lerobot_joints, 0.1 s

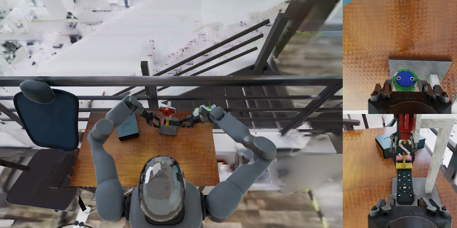R joints 20 42 -68 76 58 -8 -48, 571 -87 125, 14 77 -63, 98 -19 -1, 37. L joints -30 -68 98 -43 110 13 -68, 600 65 70, -13 -65 -75, 98 -18 -2, 52. Camera -94 -32 1268, 55 1 -84, -1 -100 -1
{"right_j1.pos": 19.8, "right_j2.pos": 41.8, "right_j3.pos": -67.6, "right_j4.pos": 75.7, "right_j5.pos": 57.9, "right_j6.pos": -7.8, "right_j7.pos": -48.3, "right_grip.pos": 36, "left_j1.pos": -30.0, "left_j2.pos": -68.4, "left_j3.pos": 98.3, "left_j4.pos": -42.6, "left_j5.pos": 110.2, "left_j6.pos": 12.8, "left_j7.pos": -68.3, "left_grip.pos": 50}

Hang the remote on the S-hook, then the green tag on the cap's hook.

{"right_j1.pos": 19.8, "right_j2.pos": 41.8, "right_j3.pos": -67.6, "right_j4.pos": 75.7, "right_j5.pos": 57.9, "right_j6.pos": -7.8, "right_j7.pos": -48.3, "right_grip.pos": 0, "left_j1.pos": -30.0, "left_j2.pos": -68.4, "left_j3.pos": 98.3, "left_j4.pos": -42.6, "left_j5.pos": 110.2, "left_j6.pos": 12.9, "left_j7.pos": -68.3, "left_grip.pos": 16}
